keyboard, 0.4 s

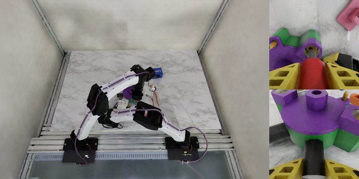R -51 917 419, 33 43 84, 93 -1 -36, 26. L 26 836 443, -2 100 -1, -13 -2 -99, 30. Camera 943, 1 86 51, 100 -1 0

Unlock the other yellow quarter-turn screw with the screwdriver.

R> x26 L> r1 q9 x30
